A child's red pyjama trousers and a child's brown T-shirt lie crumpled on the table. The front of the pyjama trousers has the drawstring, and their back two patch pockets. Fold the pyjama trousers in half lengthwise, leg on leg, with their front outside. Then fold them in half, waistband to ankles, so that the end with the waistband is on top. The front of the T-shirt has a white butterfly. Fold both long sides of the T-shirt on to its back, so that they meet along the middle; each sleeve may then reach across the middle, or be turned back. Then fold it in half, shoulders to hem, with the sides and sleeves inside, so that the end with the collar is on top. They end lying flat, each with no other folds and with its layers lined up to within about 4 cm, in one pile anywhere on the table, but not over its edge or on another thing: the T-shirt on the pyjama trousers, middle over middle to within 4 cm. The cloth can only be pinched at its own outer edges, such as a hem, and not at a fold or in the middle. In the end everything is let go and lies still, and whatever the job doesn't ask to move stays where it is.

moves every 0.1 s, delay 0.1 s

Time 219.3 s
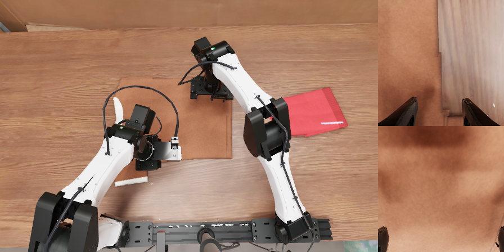C571 R516716349500600496600500500089 L473711295526597500504499400040

R498497500 L500501499
L500501499
hold
hold
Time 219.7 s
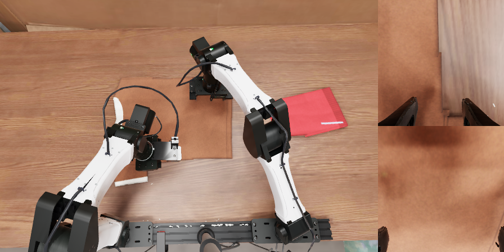C571 R515715349501600497600500502089 L473711295526597500504499400040

hold
R500506500 L500507500
R500512500 L501512500
R500518499 L502520499
R501521497 L502525496
R501519497 L501524495
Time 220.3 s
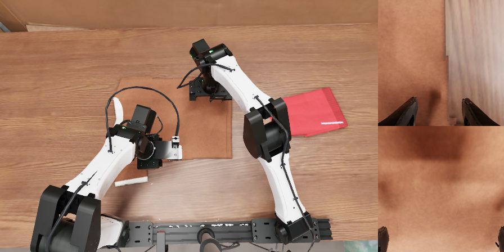C571 R515719350500600499600500502089 L474716297526596502504501400040

R502517497 L501521494497500502500
R501514498 L500515494
R501515498 L499512494
R502514497 L498510495
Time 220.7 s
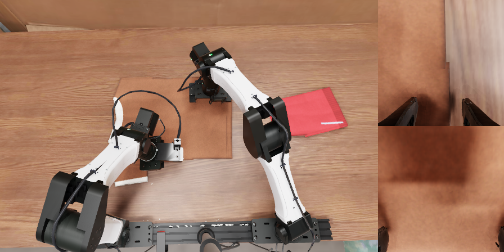C571 R515722350499600499600501502089 L474721297526597501503500400040

R502511497 L499509495
R502510497 L499507495499499501460
R502510497 L498505495499499501460
R502510497 L498504495499499501486
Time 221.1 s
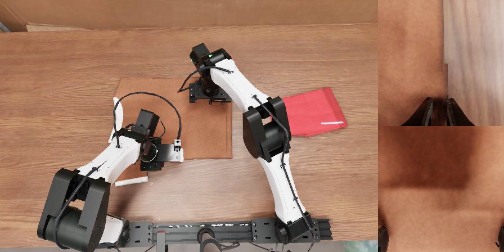C571 R515723350499600499600501502089 L475722297527596501503500400012

R501510497 L497504495498499502489
R502510497 L497504495498499502489
R502509497 L497504495498499502489
R501509497 L497504495
R502509497 L497504495
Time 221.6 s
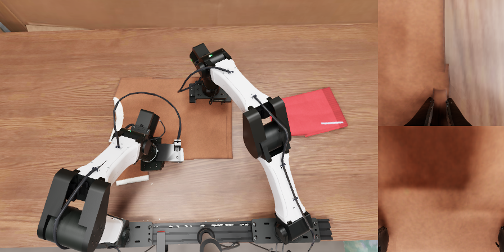C571 R515723350500600499600500502089 L475722297527596501503500400012

R501509497 L497504495
R501509497 L498504495
R502509497 L498503496
R501509497 L497503496
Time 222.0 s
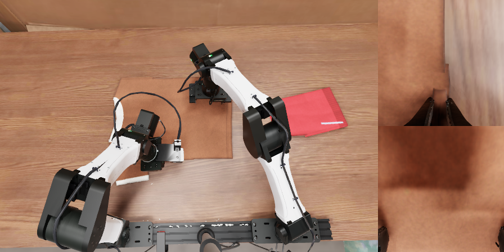C571 R515723350500600499600500502089 L475722297527596501504500400012

R501509497 L497503496
R501509497 L497503496
R502512497 L497494498496500502490
R502515497 L497485500492500502490
R502515497 L499470510489500500490
R502514496 L503457523491500498490
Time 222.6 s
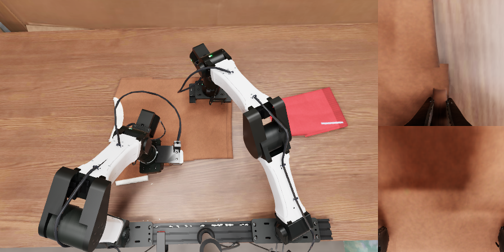C571 R515723350499600500600501502089 L473720293523597488504487401012

R502515496497501499500 L504451532492500496490
R502515497497501499500 L505451534491500495490
R501515497497501499500 L505457538493500495490
R501515497497501499500 L505461542496501494490
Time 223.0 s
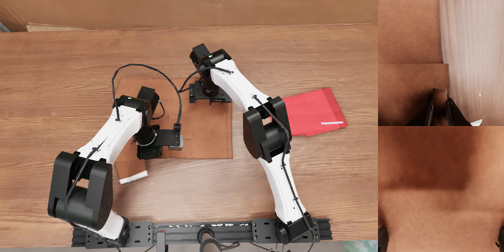C571 R515723350499600500600501502089 L473705301522593471506469405012

R501514497497501499500 L503468545501501494490
R502514497497501499500 L502473548504501495490
R501514497497501499500 L501483548506501495490
R501515497497501499500 L500491549508501496490
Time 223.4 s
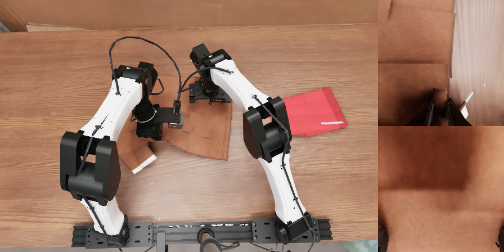C571 R515723350500600500600500502089 L474699313523593470505468405012

R502514497497501499500 L499502544505500496490
R501514497 L498508539502500495490
R501514497497501499500 L498513532497500494490
R501514497 L499516526495499492490
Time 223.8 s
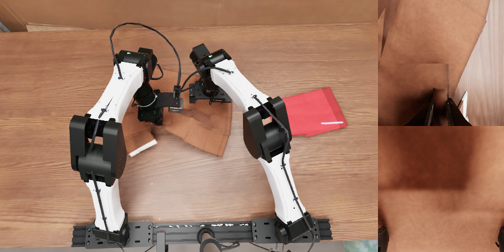C571 R515723350500600500600500502089 L473704324525592470505467406012

R501514497 L501518522493498490490
R501514497 L502518518491498489490
R501514497497501499500 L502508514495499491490
R501515497497501499500 L502500511500499492490
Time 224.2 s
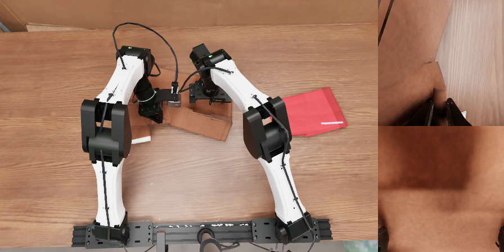C571 R515723350500600500600500502089 L473713328530586458506455411012

R501514497497501499500 L502491510504500494490
R502514497497501499500 L501489511504500495490
R501514497497501499500 L501490510504500496490
R501515497497501499500 L500491510504499496490
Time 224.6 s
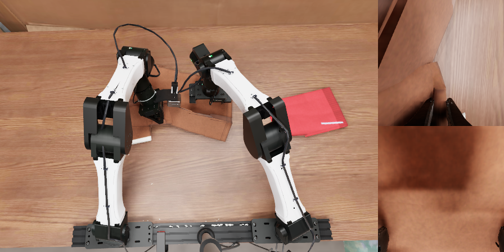C571 R515723350500600500600500502089 L474712329532585459504455411012

R501514497497501499500 L500494506503499497490
R501514497497501499500 L500495504502500498490
R501514497 L501496503
R501515497497501499500 L501497502
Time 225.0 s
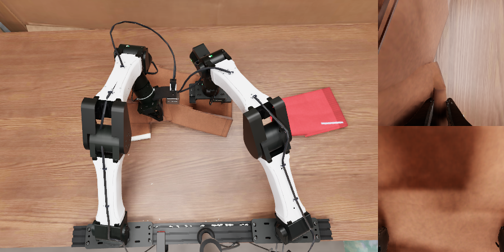C571 R515723350500600500600500502089 L474711330535585461504457410012

R501514497497501499500
R501514497497501499500
R501514497497501499500
R501514497497501499500
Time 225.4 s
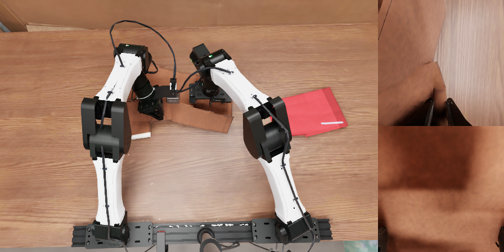C571 R515723350500600500600500502089 L474711330535585461503457410012

R501514497497501499500
R501514497497501499500
R501514497497501499500
R501514497
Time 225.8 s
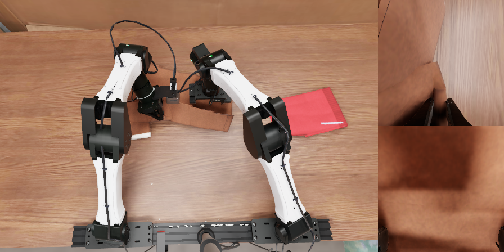C571 R515723350500600500600500502089 L474711330535585461503457410012

R501514497497501499500
R501515497497501499500
R501514497497501499500
R501514497497501499500
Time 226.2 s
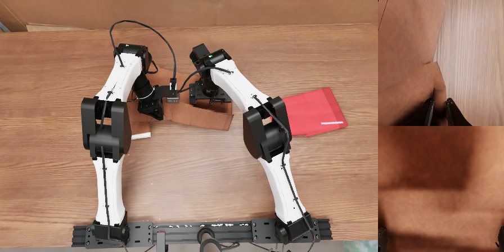C571 R515723350500600500600500502089 L474711330535585461503457410012

R501514497497501499500
R501514497497501499500
R501514497497501499500
R501514497
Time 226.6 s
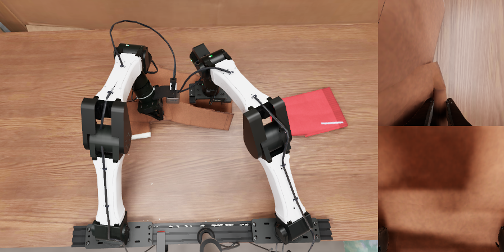C571 R515723350500600500600500502089 L474711330535585461503457410012

R501514497497501499500
R501514497
R501515497497501499500
R501514497497501499500
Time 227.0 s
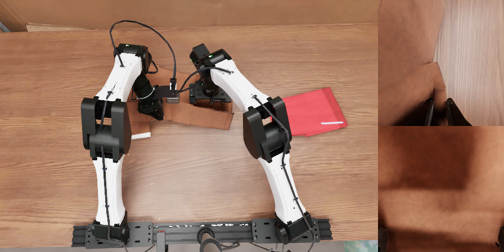C571 R515723350500600500600500502089 L474711330535585461503457410012

R501514497497501499500
R501514497497501499500
R501514497497501499500 L500500490502501502490
R501514497497501499500 L500501479504501504490
R501514497497501499500 L499502463507502506490
R501514497497501499500 L500503453509502508490
R501514497497501499500 L501506448510502507490
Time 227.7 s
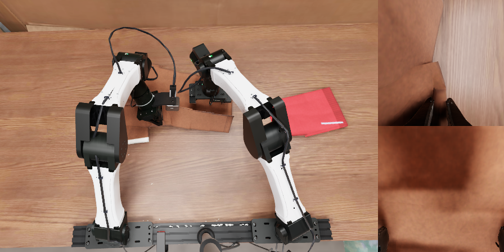C571 R515723350500600500600500502089 L473712322531589468503465406012

R501514497497501499500 L501509448510501506490
R501514497497501499500 L499513451510499505490
R501514497497501499500 L499516454510499504490
R501514497497501499500 L498518460510498504490
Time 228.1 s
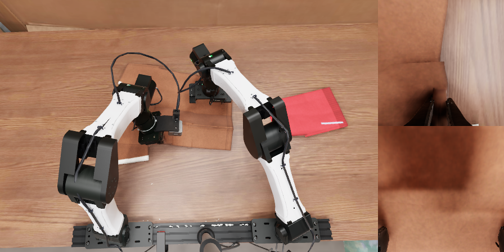C571 R515723350500600500600500502089 L474714307528594483502482402012

R501514497497501499500 L498519465510498504490
R501516497497501498500 L498520470510498504490
R502517497497501496500 L498521473510498503490
R502517497497501496500 L497517480505498503490
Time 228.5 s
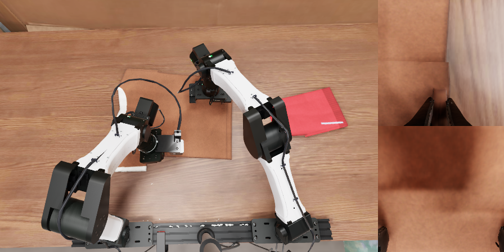C571 R515723350500600500600500502089 L475718299528596499503499400012

R501517497497501497500 L496512485500498503490
R501517497497501497500 L497509491499499502490
R501517497497501497500 L498507493
R501517497497501497500 L498507492
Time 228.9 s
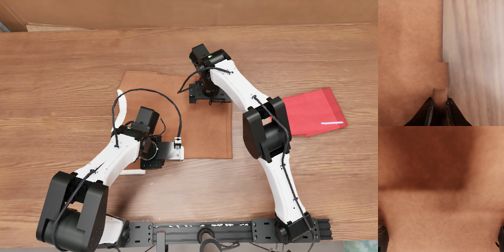C571 R515723350500600500600500502089 L475720297526596501503500400012

R501517497497501497500 L498505494
R501517497497501497500 L499503497
R502517497497501497500
R502517497497501497500
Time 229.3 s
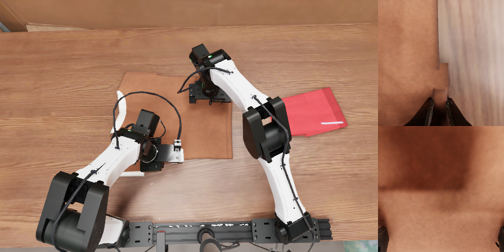C571 R515723350500600500600500502089 L474721296525597500504499400012

R502517497497501497500
R501517497497501497500 L500494502491500500490
R502517497497501497500 L500488504482500500490
R502517497497501497500 L502478515473500498490
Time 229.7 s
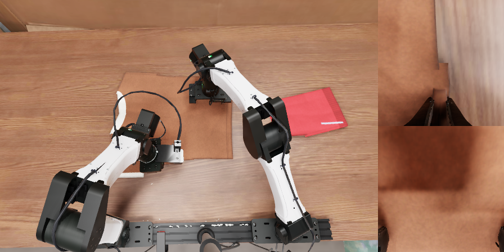C571 R515723350500600500600500502089 L474719294523597490504489401012

R502517497497501497500 L504472524469499495490
R502517497497501497500 L505469533474499492490
R501517497497501497500 L506469537479499491490
R502517497497501497500 L505472541490499491490
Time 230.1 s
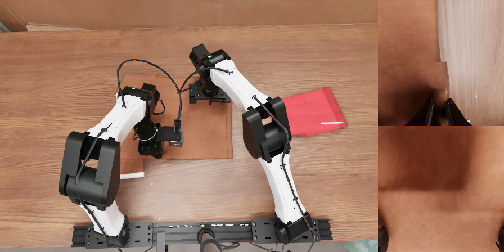C571 R515723350500600500600500502089 L474709300523587457506454411012

R502517497497501497500 L504476545499499491490
R502517497497501497500 L502484546505499491490
R502517497497501497500 L500490547507499492490
R501517497497501497500 L499502545506499492490
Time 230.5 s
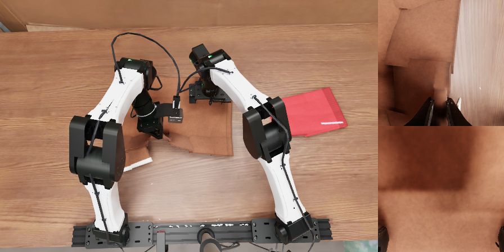C571 R515723350500600500600500502089 L474701315529587461505458410012

R502517497497501497500 L498510545504499493490
R501517497497501497500 L499510530501499494490
R502517497497501497500 L499507516499499495490
R502517497497501497500 L499503506499500496490
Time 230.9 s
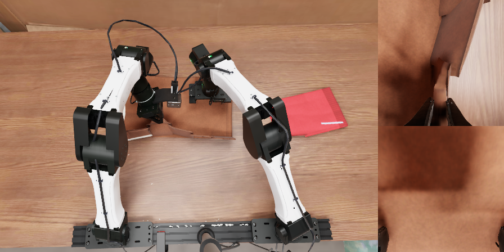C571 R515723350500600500600500502089 L474703325532588465505461408012

R502517497497501497500 L499502505499500496490
R502517497497501497500 L499503505499500496490
R502517497497501497500 L499503505499500496490
R501517497497501497500 L499503503
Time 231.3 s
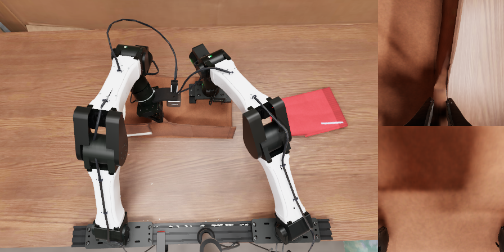C571 R515723350500600500600500502089 L474704326533587465504461408012

R501517497497501497500 L500501502
R502517497497501497500 L500500501
R502517497497501497500
R501517497497501497500
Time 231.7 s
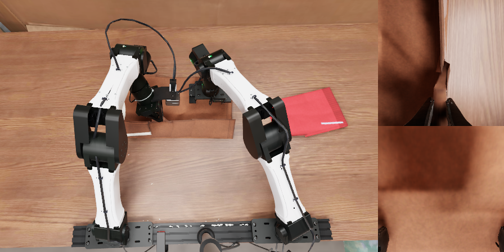C571 R515723350500600500600500502089 L474704326535587464503461408012

R502517497497501497500
R502517497497501497500
R502517497497501497500
R501517497497501497500
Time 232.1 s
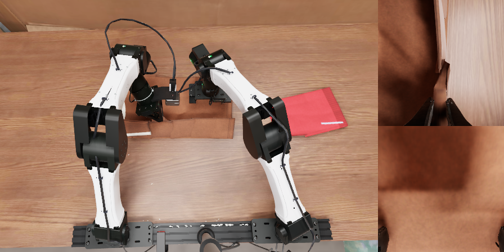C571 R515723350500600500600500502089 L474704326535586464503461408012

R502517497497501497500
R502517497497501497500
R502517497497501497500 L500505503
R502517497497501497500 L500509507499500501490
R501517497497501497500 L499516511
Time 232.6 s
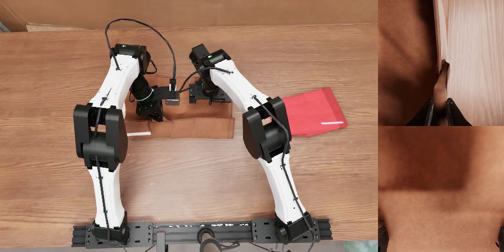C571 R515723350500600500600500502089 L474705327535586464503461408012

R502517497497501497500 L499520513498500501490
R502517497497501497500 L498515509
R502517497497501497500 L498513506
R501517497497501497500 L496511502
